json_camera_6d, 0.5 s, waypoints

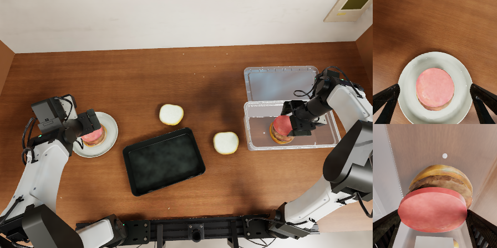R 370 1 778, -17 35 92, 9 94 -34, 81. L -360 -6 721, -21 -21 95, 93 -36 13, 92. Camera 789, -1 -37 -93
{"right": {"position": [0.370, 0.001, 0.778], "rotation": [0.982, -0.026, 0.187, 0.090, 0.936, -0.340], "gripper": 0.081}, "left": {"position": [-0.360, -0.006, 0.721], "rotation": [-0.312, -0.911, -0.269, 0.926, -0.355, 0.129], "gripper": 0.092}}

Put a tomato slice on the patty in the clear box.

{"right": {"position": [0.369, 0.002, 0.784], "rotation": [0.982, -0.020, 0.190, 0.088, 0.932, -0.352], "gripper": 0.080}, "left": {"position": [-0.360, -0.007, 0.721], "rotation": [-0.318, -0.912, -0.259, 0.924, -0.359, 0.128], "gripper": 0.093}}
